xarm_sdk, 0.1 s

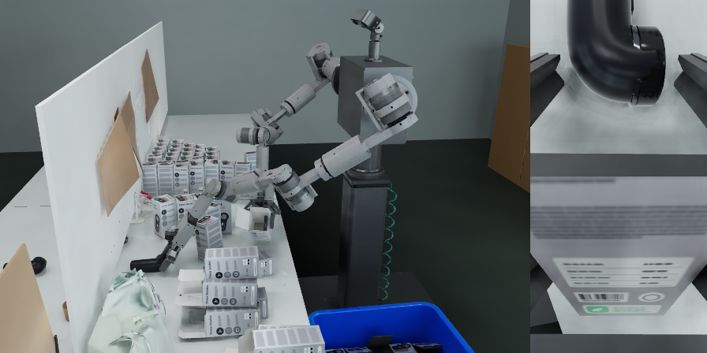R 345 23 89, 3 13 -99, 98 -21 0, 69. L 707 152 26, 55 -5 -83, 1 -100 7, 74. Camera 502 1778 935, -9 -94 -34, -100 10 0
right.set_servo_cartesian([344.8, 23.0, 89.4, -180.0, -7.7, 77.7])
right.set_gripper_position(791)
left.set_servo_cartesian([707.0, 152.3, 26.1, 175.2, -33.3, 3.4])
left.set_gripper_position(846)

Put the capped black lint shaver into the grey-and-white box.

right.set_servo_cartesian([344.8, 23.1, 89.4, -180.0, -7.6, 77.8])
right.set_gripper_position(747)
left.set_servo_cartesian([708.5, 154.8, 26.7, 175.2, -33.5, 3.6])
left.set_gripper_position(850)
